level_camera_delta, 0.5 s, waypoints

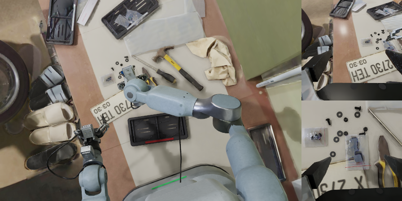R -110 1364 243, -12 94 32, 94 0 35, 101. L -276 1212 53, -18 58 79, 97 0 23, 101. Camera 1435, -1 99 10, 100 1 0

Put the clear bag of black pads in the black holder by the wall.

R503561505500501500482
